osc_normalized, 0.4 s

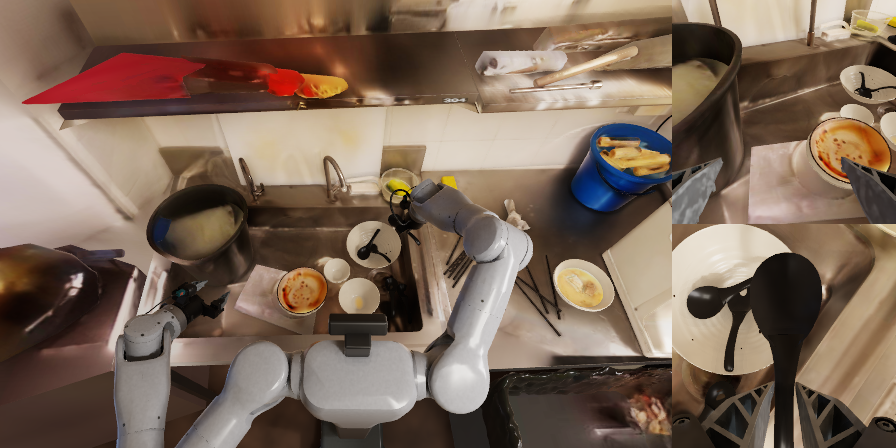R 535 -194 213, 19 10 -98, 59 -81 4, 13. L 259 395 334, 76 -34 -56, -40 -92 1, 78. Camera -157 21 1302, 55 3 -83, 1 -100 -3

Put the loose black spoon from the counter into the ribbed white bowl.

[0.198, 0.413, -0.383, 0.006, -0.027, 0.332, 1.00, 0.000, 0.000, 0.000, 0.000, 0.000, 0.000, -1.00]
